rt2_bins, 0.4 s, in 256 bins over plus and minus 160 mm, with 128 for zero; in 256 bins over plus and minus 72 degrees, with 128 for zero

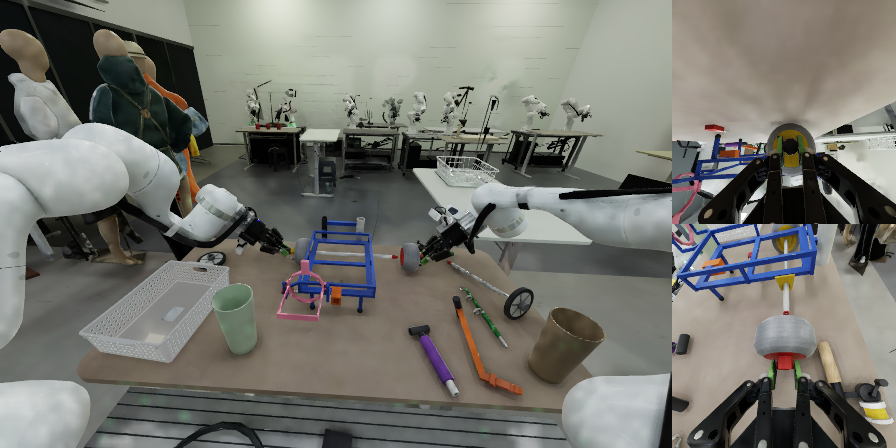R 640 -303 48, -10 70 -71, 99 0 -13, 28. L 648 193 49, -1 -76 -65, 100 0 -1, 23. Camera -102 -27 571, 88 4 -47, 6 -100 1

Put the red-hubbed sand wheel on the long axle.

0 128 135 128 128 128 128 255 128 128 128 128 128 128 255
